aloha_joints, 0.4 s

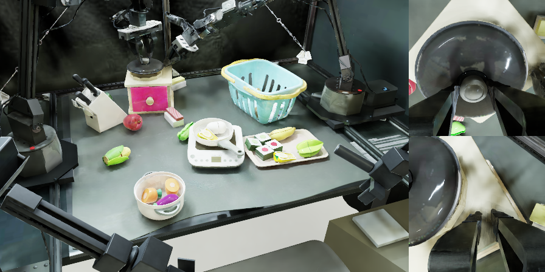R joints -38 23 5 47 20 -27, 307 38 124, 23 73 -64, 73 -56 -39, 7. L joints 39 19 -13 -1 85 -84, 272 118 165, -3 2 -100, 53 -84 -3, 25. Camera -880 302 635, 79 -27 -56, -32 -95 0
[0.678, 0.334, -0.222, -0.013, 1.484, -1.470, 0.42, -0.656, 0.393, 0.089, 0.819, 0.344, -0.479, 0.12]

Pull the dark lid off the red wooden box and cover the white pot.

[0.673, 0.320, -0.236, -0.007, 1.488, -1.475, 0.20, -0.659, 0.425, 0.111, 0.815, 0.353, -0.484, 0.14]
